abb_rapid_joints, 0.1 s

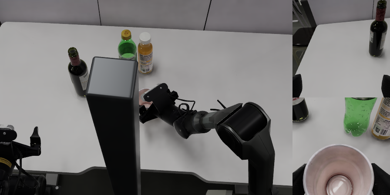R joints 45 113 -44 3 -30 -4, 332 12 81, 60 58 -54, 69 -72 0, 73. L joints -1 1 -28 9 60 0, 114 335 265, 86 14 -49, 8 -99 -15, 99. Camera -232 -30 1122, 48 4 -88, 8 -100 0
T_ROB_R: MoveAbsJ [44.8,113.3,-44.5,2.7,-29.7,-3.5], vmax, fine, tool0;
T_ROB_R: g_MoveTo 73.1;
T_ROB_L: MoveAbsJ [-1.2,0.9,-28.5,9.3,60.5,-0.3], vmax, fine, tool0;
T_ROB_L: g_MoveTo 99.4;

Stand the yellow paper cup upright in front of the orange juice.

T_ROB_R: g_MoveTo 99.3;
